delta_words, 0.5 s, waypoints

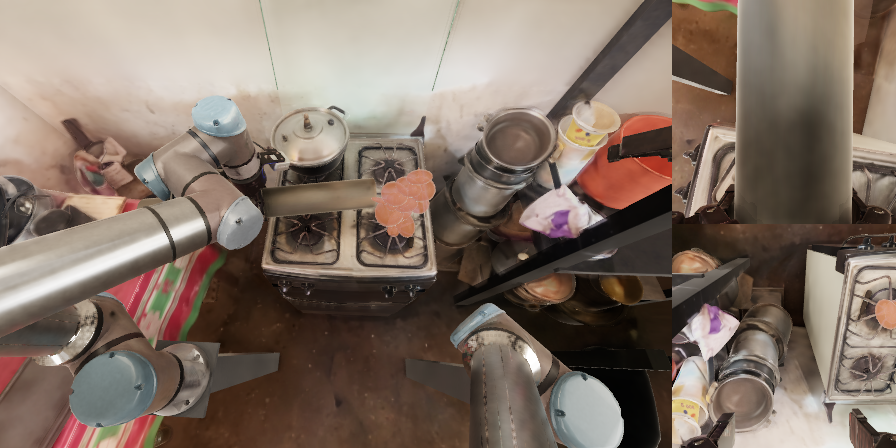R 463 338 275, 0 88 48, -100 -1 3, 87. L -208 627 353, 0 100 0, -10 0 100, 80. Camera 861, -2 90 43, 100 2 0

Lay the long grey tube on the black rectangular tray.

L left 233 up 4 near 25 ccw 4 close 40
